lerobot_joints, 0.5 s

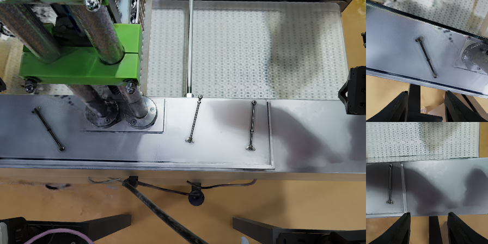R joints 5 75 76 -73 2 7, 270 -285 231, 31 0 -95, -3 -100 -1, 35. L joints 11 88 81 -79 4 -7, 274 347 198, 8 -5 -100, 30 -95 7, 34. Camera 89 -4 696, 26 1 -97, 3 -100 0
{"right_j1.pos": 5.3, "right_j2.pos": 75.2, "right_j3.pos": 75.5, "right_j4.pos": -72.8, "right_j5.pos": 1.6, "right_j6.pos": 6.6, "right_grip.pos": 39, "left_j1.pos": 10.8, "left_j2.pos": 87.9, "left_j3.pos": 81.4, "left_j4.pos": -79.5, "left_j5.pos": 3.6, "left_j6.pos": -7.0, "left_grip.pos": 38}

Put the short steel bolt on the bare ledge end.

{"right_j1.pos": 17.1, "right_j2.pos": 84.1, "right_j3.pos": 69.4, "right_j4.pos": -66.5, "right_j5.pos": 3.5, "right_j6.pos": 22.1, "right_grip.pos": 38, "left_j1.pos": 11.6, "left_j2.pos": 104.5, "left_j3.pos": 77.7, "left_j4.pos": -77.4, "left_j5.pos": 7.3, "left_j6.pos": -22.4, "left_grip.pos": 37}
